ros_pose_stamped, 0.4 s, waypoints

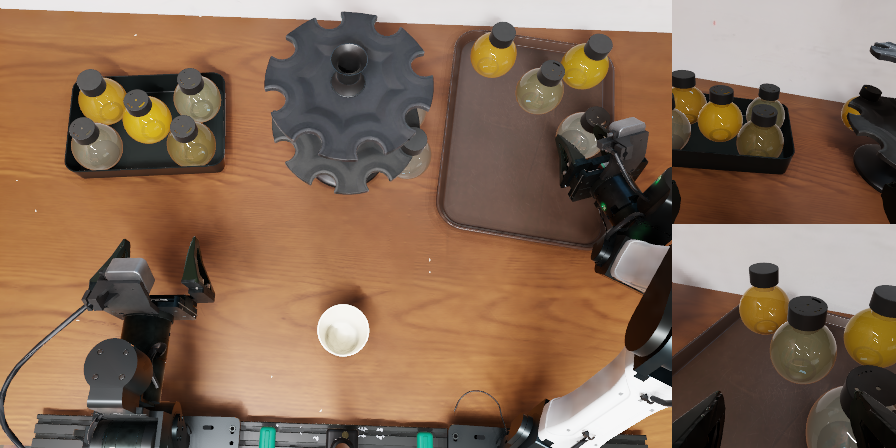R 465 -353 128, 93 29 -22, 30 -95 0, 60. L 243 252 193, 100 1 -8, 2 -99 16, 93. Camera 37 26 905, 33 0 -94, 3 -100 2
right_pose: {position: {x: 0.4645, y: -0.3527, z: 0.1278}, orientation: {x: -0.771, y: -0.119, z: -0.618, w: 0.094}}
right_gripper: {position: 0.0597}
left_pose: {position: {x: 0.2428, y: 0.2523, z: 0.1926}, orientation: {x: 0.732, y: 0.062, z: 0.676, w: 0.052}}
left_gripper: {position: 0.0928}

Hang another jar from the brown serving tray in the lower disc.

right_pose: {position: {x: 0.4654, y: -0.3881, z: 0.1278}, orientation: {x: -0.784, y: -0.070, z: -0.614, w: 0.058}}
right_gripper: {position: 0.0594}
left_pose: {position: {x: 0.2428, y: 0.2523, z: 0.1928}, orientation: {x: 0.732, y: 0.062, z: 0.676, w: 0.052}}
